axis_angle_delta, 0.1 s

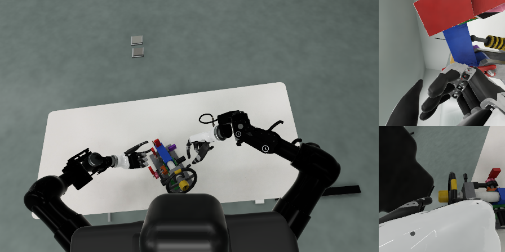R 295 -39 325, -63 59 -50, 77 39 -50, 30, tips -36 121 221, -30 167 204, -40 120 159, -60 125 150, -80 130 142. L 426 140 146, 63 -77 3, -9 -11 -99, 71, tips 35 100 227, 27 186 204, 41 123 159, 61 128 151, 82 135 145. Camera 22 -29 1224, 41 -1 -91, -6 -100 -2

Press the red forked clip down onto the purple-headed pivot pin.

right position: 0.0 0.0 0.0; gripper: 3.4; thumb: 0.0 0.1 0.0; index: 0.0 0.0 0.0; middle: 0.0 0.0 0.0; little: 0.0 0.0 0.0
left position: -0.3 -0.1 0.3; rotation: -0.42 -0.63 -0.65 1.6; gripper: 7.5; thumb: 0.0 0.0 0.0; index: 0.0 -0.1 0.0
